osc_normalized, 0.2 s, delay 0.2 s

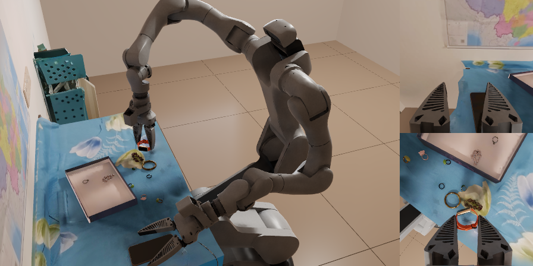R 302 -238 66, 0 0 -100, 64 -77 1, 65. L 423 336 95, 93 0 -38, 0 -100 0, 119. Base. Camera 525 1131 1060, -27 -78 -56, -94 33 0

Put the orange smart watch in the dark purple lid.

[0.068, 0.016, 0.001, -0.010, -0.018, 0.075, 0.02, 0.000, 0.000, 0.000, 0.000, 0.000, 0.000, -0.98, 0.000, 0.000, 0.000]
